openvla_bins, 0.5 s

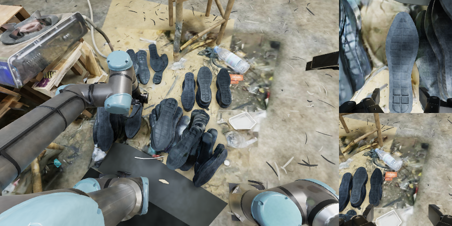R 413 -121 393, 6 -14 99, 100 5 -6, 88. L -170 -49 756, -3 38 92, -99 -12 1, 68. Camera 762, -3 -40 -91

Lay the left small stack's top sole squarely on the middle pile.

128 128 128 128 128 128 255 169 94 103 124 134 123 197
